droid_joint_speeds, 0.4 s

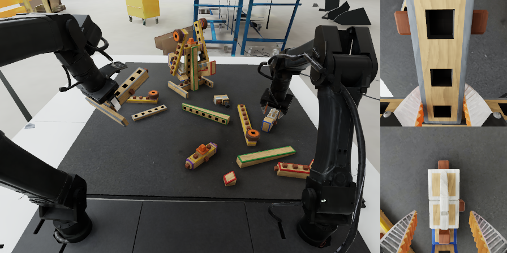R joints 2 126 93 -46 8 30, 462 -323 65, 20 -14 -97, -55 -84 0, 56. L joints -4 72 65 -61 7 30, 278 240 223, 36 -15 -92, -58 -81 -9, 31. Camera -218 11 557, 77 0 -64, 1 -100 1

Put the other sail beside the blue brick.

[0.01, -0.20, 0.02, -0.17, -0.03, -0.03, 0.38, -0.28, 0.34, 0.01, 0.07, -0.06, -0.14, 0.78]
